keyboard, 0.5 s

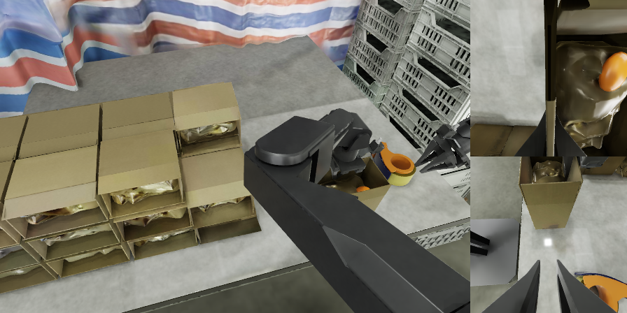R 487 611 538, -71 69 -14, -21 -2 98, 20. L 270 648 541, 0 100 4, 26 4 -96, 3. Camera 800, -1 73 69, 100 1 0

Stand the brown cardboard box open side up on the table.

R> a2 r1 k1 q3 l1 x1 L> d2 f18 k1 x3
